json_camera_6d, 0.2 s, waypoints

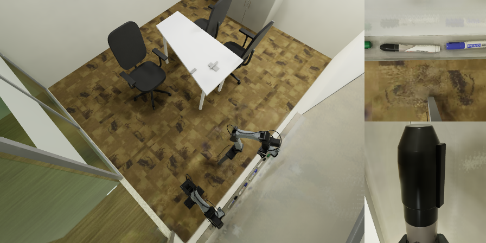R 279 843 1422, 32 70 64, 57 40 -72, 16. L 706 264 1446, 33 65 68, -70 66 -29, 98. Camera 1735, 0 -40 -92
{"right": {"position": [0.279, 0.843, 1.422], "rotation": [0.756, -0.595, 0.273, 0.572, 0.396, -0.719], "gripper": 0.016}, "left": {"position": [0.706, 0.264, 1.446], "rotation": [0.637, 0.382, -0.670, -0.697, 0.657, -0.288], "gripper": 0.098}}

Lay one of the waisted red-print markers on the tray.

{"right": {"position": [0.246, 0.885, 1.414], "rotation": [0.705, -0.648, 0.290, 0.583, 0.295, -0.758], "gripper": 0.009}, "left": {"position": [0.706, 0.264, 1.446], "rotation": [0.637, 0.382, -0.670, -0.697, 0.657, -0.288], "gripper": 0.098}}
